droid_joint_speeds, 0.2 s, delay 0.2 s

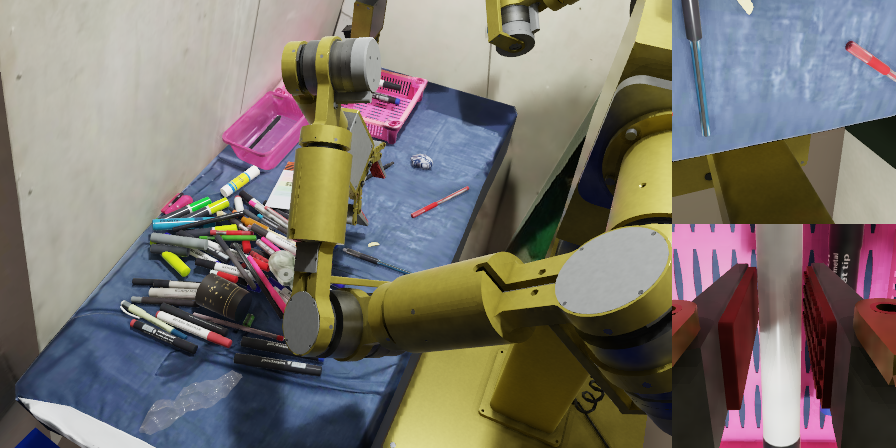R joints -45 90 -122 80 22 -113 -146, 564 -333 75, 8 0 -100, 2 -100 0, 17. L joints -134 -92 142 -103 -57 108 -81, 371 76 140, -15 -37 -92, 6 -93 37, 82. Camera 119 747 865, 29 -61 -74, -91 -43 0

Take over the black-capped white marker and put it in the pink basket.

[0.00, 0.00, 0.00, 0.00, 0.00, 0.00, 0.00, 0.96, 0.18, 0.08, 0.34, -0.19, 0.25, 0.34, -0.18, 0.00]
